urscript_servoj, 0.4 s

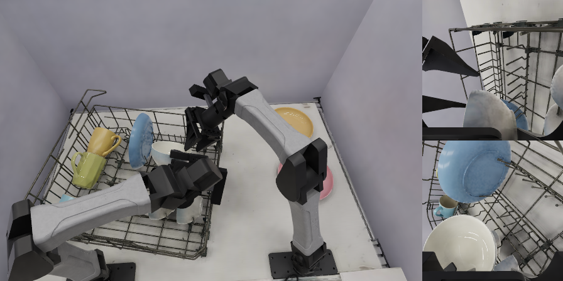R joints 30 118 120 -69 -41 16, 306 10 216, -8 71 -71, 35 -64 -68, 48. L joints -67 88 77 -50 -44 49, 258 68 224, 77 -4 -63, -61 23 -76, 62. Camera -105 -21 844, 57 -3 -82, -6 -100 0
servoj([0.5235, 2.0664, 2.0889, -1.2087, -0.7076, 0.2832]) # right
rq_move(88) # right
servoj([-1.1629, 1.5361, 1.3450, -0.8793, -0.7688, 0.8637]) # left
rq_move(42) # left

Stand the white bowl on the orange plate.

servoj([0.5504, 2.0701, 2.0415, -1.0917, -0.6759, 0.3407]) # right
rq_move(180) # left
